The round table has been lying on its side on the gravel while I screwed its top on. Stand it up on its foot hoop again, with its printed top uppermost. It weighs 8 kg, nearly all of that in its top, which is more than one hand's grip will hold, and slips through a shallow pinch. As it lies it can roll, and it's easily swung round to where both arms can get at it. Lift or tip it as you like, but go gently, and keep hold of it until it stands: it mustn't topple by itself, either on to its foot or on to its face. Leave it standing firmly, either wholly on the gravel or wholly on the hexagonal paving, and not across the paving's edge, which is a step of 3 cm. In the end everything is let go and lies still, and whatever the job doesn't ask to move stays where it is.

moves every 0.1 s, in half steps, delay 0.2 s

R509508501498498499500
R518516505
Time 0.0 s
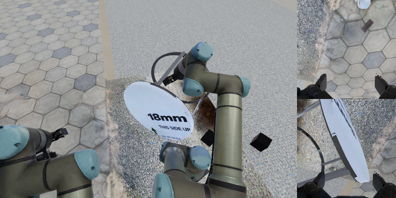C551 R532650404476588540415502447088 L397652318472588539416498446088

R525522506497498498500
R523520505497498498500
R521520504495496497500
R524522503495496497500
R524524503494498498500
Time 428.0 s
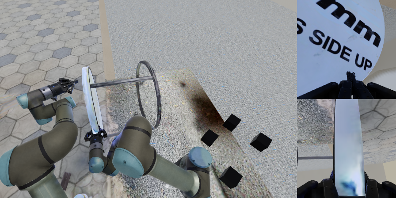C551 R409731376469535589405488471047 L379679436557526578431464563001

R502502501 L508502503
R502502501 L506502502
R502502501 L504502500
R502502501
R501502503
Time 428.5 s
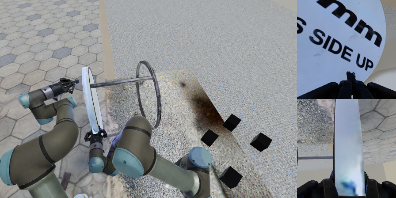C551 R409731376469535589405488471047 L380679436557526578431464563001

R501502503
R502502501
R502504501
R502502501
R502502501
R502502501
R501502503 L502500501
R501502503 L503500502
R502502501 L505500503
R502502501 L506500502
R502502501 L504500500
R502502501 L504500500
R501502503 L503500502
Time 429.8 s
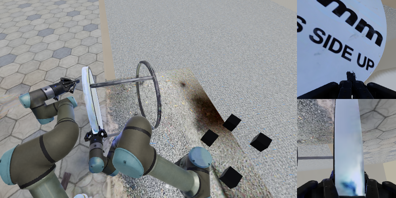C551 R409731376469535589405488471047 L382679437557526578431464563001

R501502503 L503502502
R502502501 L503502502
R502502501
R502502501 L503502499
R502502501 L503502499
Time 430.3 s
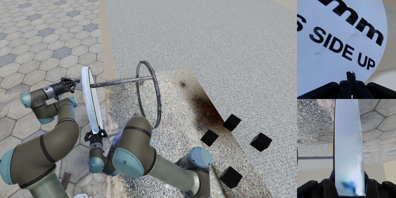C551 R409731376469535589405488471047 L382679437557526578431464563001

R501502503
R502502501
R502502501
R502502501 L502500501
R501502503
R501502503
R502502501
R502502501 L502500501
R502502501
R502502501
R502502501 L503500499
R502502501
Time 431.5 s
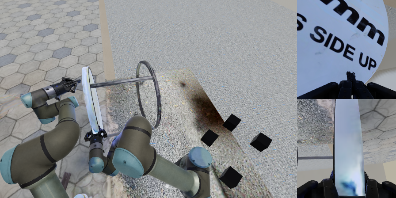C551 R409731376469535589405488471047 L383679437557526578431464563001

R501502503
R501502503
R502502501
R502502501 L502500501
R502502501
R502502501
R501502503 L502500501
R502502501
R502502501
R502502501 L501500498
R501502503 L503500499
R502502501
R502502501
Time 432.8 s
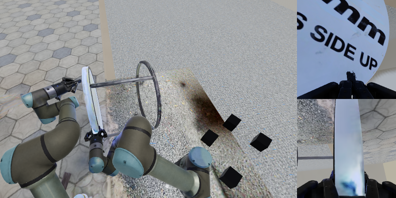C551 R409731376469535589405488471047 L384679437557526578431464563001

R502502501
R501502503 L502500501
R501502503
R502502501
R502502501 L500502500
R502502501 L502502501
R502502501
R502502501 L503500499
R502502501 L503500499
R501502503
R501502503
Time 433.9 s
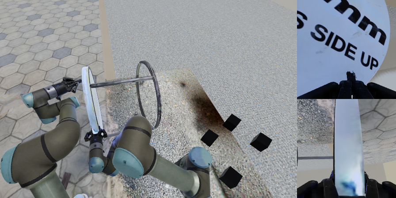C551 R409731376469535589405488471047 L385679437557526578431464563001

R502502501
R502502501 L502502501
R502502501
R502502501
R502502501
R502504501 L502502501
R501502503
R501502503
R502502501
R502502501 L502500501
R502502501
R502502501
R502502501 L501500498
R501502503 L503500499
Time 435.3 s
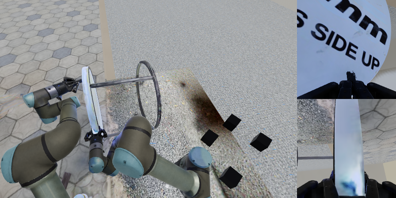C551 R409731376469535589405488471047 L386679438557526578431464563001

R502502501
R502502501
R502502501
R501502503
R501502503
R502502501
R502502501
R502502501
R502504501
R501502503
R502502501
R502502501
R502502501 L502500501
R502502501
R502502501
R501504503 L502500501
R501502503 L503500499
R502502501
R502504501
R502504501 L502502501
R502502501
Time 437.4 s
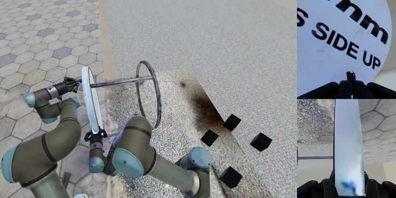C551 R409731376469535589405488471047 L386679438557527578431464563001

R502502501 L503502502
R502504501 L504502500
R502504501 L500500500
R502502501
R502502501 L497500501
R502504501
R502502501
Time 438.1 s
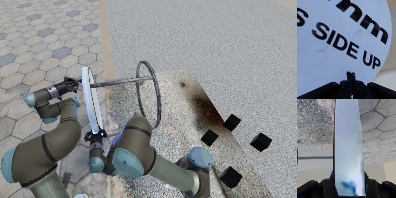C551 R409731376469535589405488471047 L386679438557527578431464563001

R502502501
R502502501
R502504501 L500502500
R502504501
R502502501
R502502501
R502502501
R502502501 L502500501
R502502501
R502502501
R502502501
R502502501
R502502501
R502502501
R502502501
R502502501
R502502501
R502502501499500497505
R502502501499500497505
R502502501501500498505
R501500503
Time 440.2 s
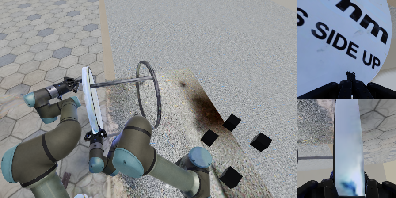C551 R409731376469535588405489471052 L386679438557526578431464563001

hold
hold
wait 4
R500500500500500500507
R500500500500500500507
R500500500500500500507
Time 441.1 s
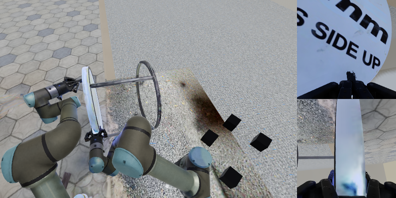C551 R409731376469534589405489471052 L386679438557526578431464563001

hold
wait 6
R504494490500500500505
R507490481500500500505
R510484473500500500505
R510482473
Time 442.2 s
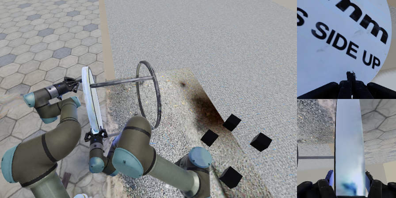C551 R410731375469535589405489471064 L386679438557526578431464563001

R511480471
R509484475
R509484475
R509484475
R511480471
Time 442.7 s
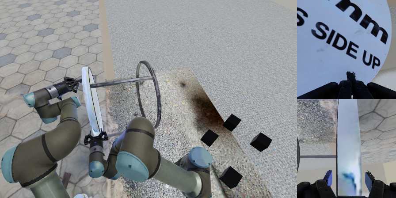C551 R412728369469535589405489471064 L386679438557526578431464563001

R511482471
R511482471
R509486475
R513480487498498499500
R515476498
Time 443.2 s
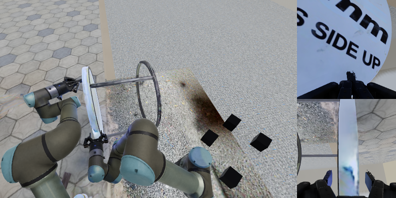C551 R414724363469534589405489471064 L386679438557526578431464563001

R519470503
R518470505498498499500
R519470503498496499500
R518470505
R519472503499496497500
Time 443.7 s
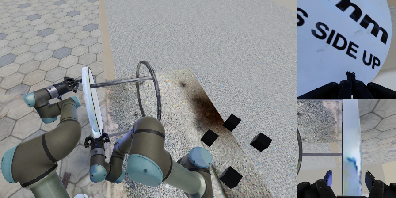C551 R417718363468536588405490469064 L386679438557526578431464563001

R515478502
R517478503
R516478505498498499500
R521472508
R519472507499496497500
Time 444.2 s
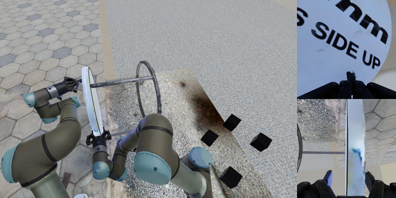C551 R421713364466537587406491467064 L386679438557526578431464563001

R520472506
R520472506
R522472507500498500500
R516480505
R515480507
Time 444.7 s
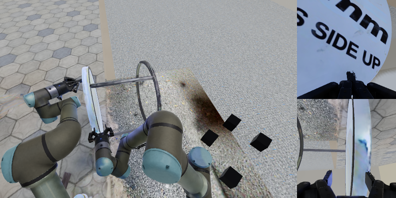C551 R425707365465538586406492466064 L386679438557526578431464563001

R515478510499498497500
R520472513
R521474511
R520474510499500497500
R520474510
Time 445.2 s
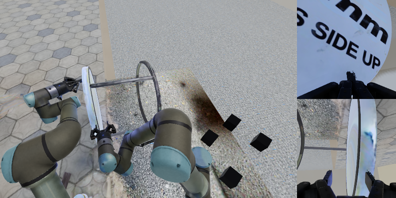C551 R429702368465538585407493464064 L386679438557526578431464563001

R519472512
R515480510501498498500
R514482511
R516480512
R518476516499500497500
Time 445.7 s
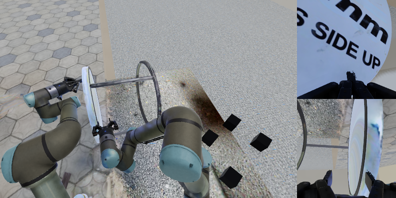C551 R432697370465539585407495464064 L386679438557526578431464563001

R518476516
R517476518500500496500
R518476516
R518476516500500496500
R514482511
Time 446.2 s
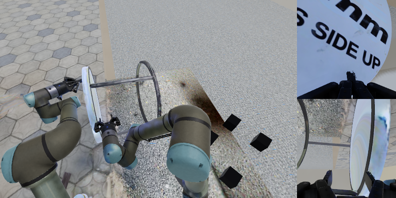C551 R436691374466539585407497464064 L386679438557526578431464563001

R512482515
R511484516499500497500
R514480523499500494500
R515480521
R514476523500500496500
